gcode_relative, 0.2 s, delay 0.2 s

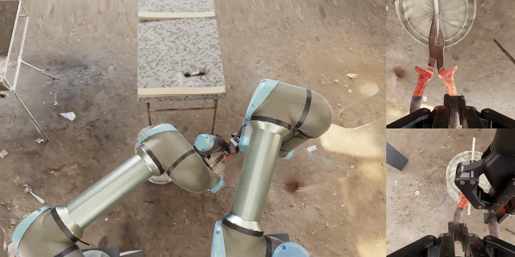R 504 -324 511, -17 9 -98, 83 54 -9, 11. L 539 -272 488, 23 -49 -84, 89 45 -2, 14. Camera 83 -8 1866, 38 -6 -92, -7 -100 4

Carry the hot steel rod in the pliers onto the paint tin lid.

T1 G91 G1 X-0.1 Y-0.3 Z0.0 A0.0 B0.1 C0.1 S0.4
T2 G91 G1 X-0.1 Y0.7 Z-0.2 A0.0 B0.4 C0.1 S0.0
